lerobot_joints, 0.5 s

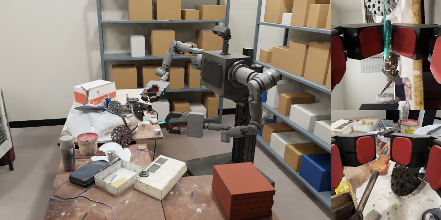R joints 1 8 107 84 -138 -69 18, 435 -362 195, 63 74 -22, 76 -65 0, 3. L joints -64 -108 157 -53 148 55 -31, 368 -167 84, 84 -54 2, 7 8 -99, 2. Camera 1026 1679 889, -32 -88 -34, -94 34 0
{"right_j1.pos": 1.4, "right_j2.pos": 8.0, "right_j3.pos": 107.1, "right_j4.pos": 83.9, "right_j5.pos": -138.4, "right_j6.pos": -68.5, "right_j7.pos": 18.0, "right_grip.pos": 2, "left_j1.pos": -64.3, "left_j2.pos": -108.0, "left_j3.pos": 156.6, "left_j4.pos": -52.6, "left_j5.pos": 147.9, "left_j6.pos": 54.9, "left_j7.pos": -31.5, "left_grip.pos": 2}

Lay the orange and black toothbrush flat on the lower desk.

{"right_j1.pos": 1.4, "right_j2.pos": 8.0, "right_j3.pos": 107.1, "right_j4.pos": 83.9, "right_j5.pos": -138.4, "right_j6.pos": -68.5, "right_j7.pos": 18.0, "right_grip.pos": 0, "left_j1.pos": -68.0, "left_j2.pos": -112.0, "left_j3.pos": 154.6, "left_j4.pos": -38.8, "left_j5.pos": 150.6, "left_j6.pos": 61.3, "left_j7.pos": -38.0, "left_grip.pos": 0}
